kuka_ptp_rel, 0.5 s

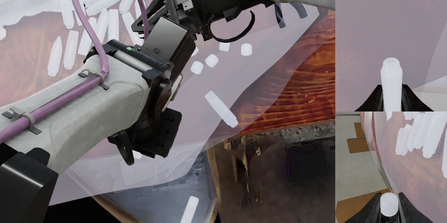R joints 13 122 72 -17 -68 26, 372 14 87, -6 94 -34, 1 -34 -94, 17. L joints -40 104 57 -44 0 -9, 225 43 13, -1 0 -100, -51 -86 0, 16. Camera 44 36 689, 31 -5 -95, -17 -98 0

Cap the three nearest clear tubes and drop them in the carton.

R: PTP_REL {A1 0.01, A2 -0.20, A3 0.00, A4 0.10, A5 -0.04, A6 0.02}
R: GRIP(0.1)
L: PTP_REL {A1 12.86, A2 -7.50, A3 -0.45, A4 -3.47, A5 18.16, A6 -0.21}
L: GRIP(0.0)
